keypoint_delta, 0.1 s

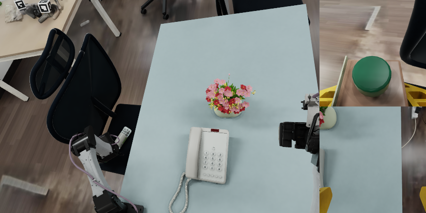R 190 655 234, 7 88 47, 98 2 -18, 94. L -804 1154 426, -90 43 0, 1 1 100, 42. Camera 974, -28 82 49, 95 33 0

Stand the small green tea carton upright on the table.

R500500500 L513450497500500495499500508
